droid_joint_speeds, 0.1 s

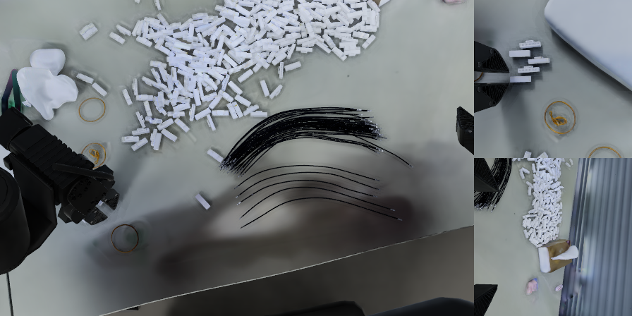R joints 25 -12 -32 -155 -3 71 41, 375 -338 213, 79 19 -58, 25 -97 2, 108. L joints -62 59 -96 -117 155 -15 68, 341 213 24, -1 -1 -100, 67 -74 0, 15. Camera 151 29 842, 28 -4 -96, -15 -99 0

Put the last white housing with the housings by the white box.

[0.00, 0.00, 0.00, 0.00, 0.00, 0.00, 0.00, 0.00, -0.32, -0.32, -0.09, 0.48, -0.20, 1.37, 0.02, 0.86]
